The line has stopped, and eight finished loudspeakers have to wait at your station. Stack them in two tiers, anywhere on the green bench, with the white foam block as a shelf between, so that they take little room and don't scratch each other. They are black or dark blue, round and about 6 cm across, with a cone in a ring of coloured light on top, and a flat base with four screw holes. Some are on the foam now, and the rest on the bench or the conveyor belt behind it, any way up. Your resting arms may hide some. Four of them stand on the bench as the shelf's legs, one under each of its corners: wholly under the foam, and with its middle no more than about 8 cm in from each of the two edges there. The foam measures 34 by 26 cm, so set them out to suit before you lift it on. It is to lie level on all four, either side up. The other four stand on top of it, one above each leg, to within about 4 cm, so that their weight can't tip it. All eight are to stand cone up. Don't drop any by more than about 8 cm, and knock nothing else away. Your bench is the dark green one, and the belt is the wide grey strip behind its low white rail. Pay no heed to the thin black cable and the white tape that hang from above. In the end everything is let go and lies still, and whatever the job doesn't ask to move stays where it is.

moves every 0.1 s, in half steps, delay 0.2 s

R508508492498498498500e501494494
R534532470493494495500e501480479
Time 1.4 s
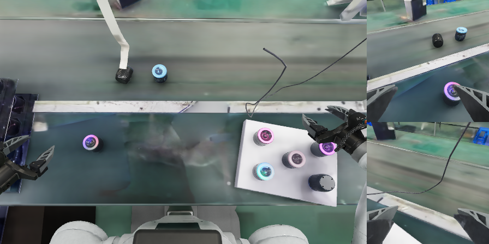C574 R604658303471556578594500535079e605653184 L398660279528559576593502464079e412654166

R566558438483490489500e504462462
R585578405472488486500e506448456
R587578386468486487500e506442456
R575566389469486489500e504446464
R549542419477492491500e503462479
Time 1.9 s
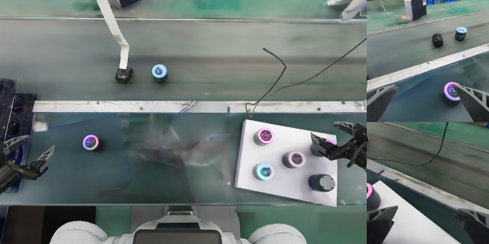C574 R616670289468567567589498545079e606646178 L398660279528559576593502464079e412654166

R523518464489498496500e502482489
R506504490
hold
hold
hold
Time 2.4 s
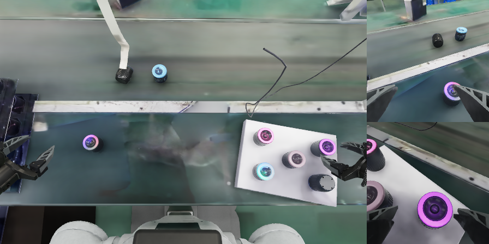C574 R624677276468576556587500550079e606640174 L398660279528559576593502464079e412654166

R510510508
R519522518
R507542523
R493554522
R486562520e504502507
R486562520e504502507
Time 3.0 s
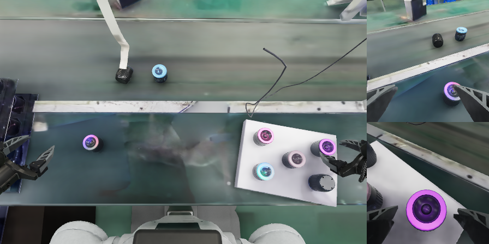C574 R626683279469577556587500549079e608640176 L398660279528559576593502464079e412654166

R490546510
R491528506
R495510507502500500460
R497504503500500500460
R498500502500498500460
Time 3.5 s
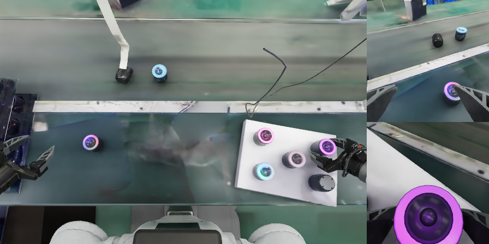C574 R624694282468577556587500549072e608641177 L398660279528559576593502464079e412654166

R498500500500498502460
R498500500500500502460
R498500500500500500460
R498474500
R500450500
